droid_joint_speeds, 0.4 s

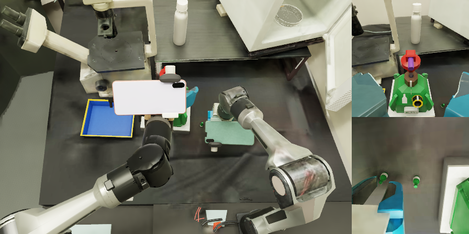R joints 14 96 -67 -5 57 -15, 361 -238 32, 17 -5 -98, 23 97 -1, 21. L joints -65 92 -90 61 62 67, 374 -36 303, 90 -18 -39, -20 -98 0, 30. Camera -2 10 846, 45 -10 -89, -12 -99 5

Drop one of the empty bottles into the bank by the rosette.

[0.00, 0.00, 0.01, 0.00, 0.00, -0.01, 0.85, 0.00, 0.00, 0.00, 0.00, 0.00, 0.00, 0.77]
